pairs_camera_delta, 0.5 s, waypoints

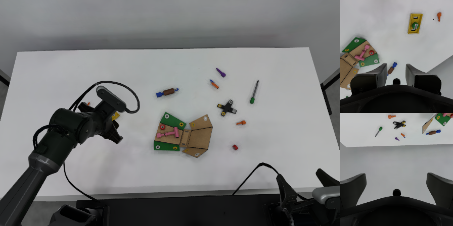R 326 160 605, -15 -62 77, -99 10 -11, 99. L -178 25 718, 9 -1 100, -74 -67 6, 30. Camera 954, -2 -38 -93

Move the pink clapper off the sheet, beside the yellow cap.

L: position x=+51 y=-13 z=+64 rotation rx=-6.9 ry=+0.1 rz=+13.4 grip=-1
